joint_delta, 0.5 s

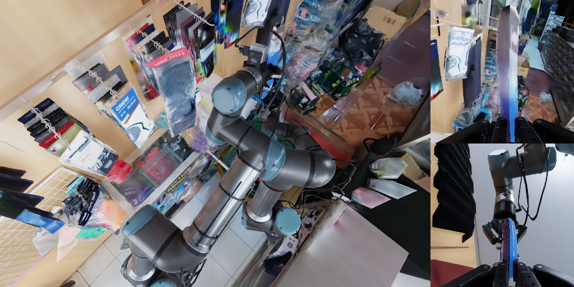R joints 52 -71 118 -151 75 -18, 475 -417 564, -2 34 94, -85 -50 17, 8. L joints 25 -60 35 -126 -89 -192, 492 -401 671, 39 -78 -49, -83 -53 18, 7. Camera 139 -9 1252, 31 -16 -94, -47 -88 0

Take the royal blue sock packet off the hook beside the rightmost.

R500500500500501500540 L500499502500500500493
